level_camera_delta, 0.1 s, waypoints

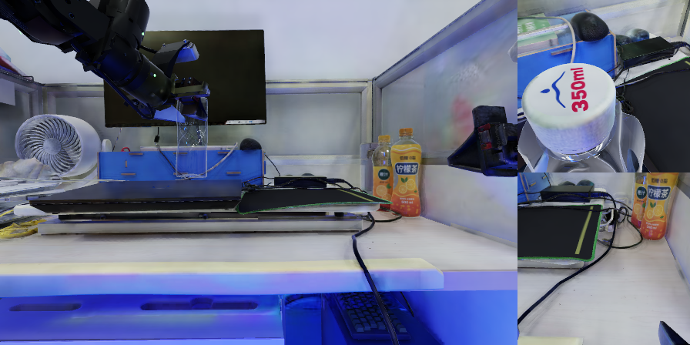R 263 1 275, -7 23 97, 100 3 6, 88. L -125 -88 480, 39 32 86, 91 3 -42, 51. Camera 143, 0 4 100, 100 1 0

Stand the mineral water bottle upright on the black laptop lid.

R500500500 L493511541509495497459
